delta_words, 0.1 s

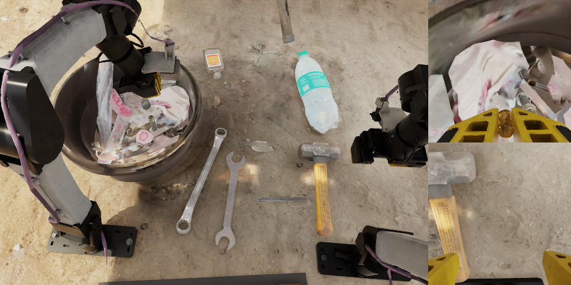R 355 604 282, 0 100 7, 100 1 -8, 68. L -143 576 458, 38 93 0, -4 2 -100, 10. Camera 734, 0 88 48, 100 1 0

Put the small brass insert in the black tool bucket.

R tipaway 0 L left 16 down 38 away 11 tipnear 1 cw 5 tipleft 4 close 10
